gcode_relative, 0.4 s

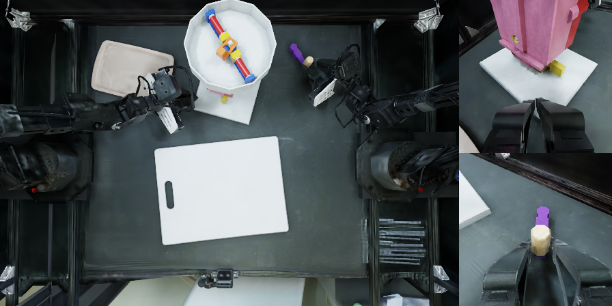R 284 -237 37, 72 58 -38, 62 -78 -1, 19. L 190 85 48, 37 -73 -58, -89 -45 1, 0. Camera 15 -8 701, 3 -1 -100, 0 -100 1

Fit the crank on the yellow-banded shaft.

T1 G91 G1 X0.1 Y0.5 Z0.3 A0.0 B0.0 C0.0 S0.0
